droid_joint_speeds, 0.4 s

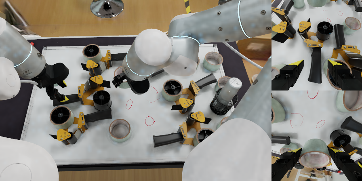R joints -130 47 -8 115 -100 62 -40, 665 7 133, 36 21 -91, -50 87 0, 83. L joints 120 68 44 117 46 66 -14, 630 261 107, 4 -28 -96, -97 -24 4, 66. Camera 156 -15 894, 51 -1 -86, -2 -100 0

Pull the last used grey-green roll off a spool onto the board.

[0.00, 0.00, 0.00, 0.00, 0.00, 0.00, 0.00, 0.44, 0.58, -0.26, -0.14, -0.28, -0.51, -0.17, -1.04, 0.00]
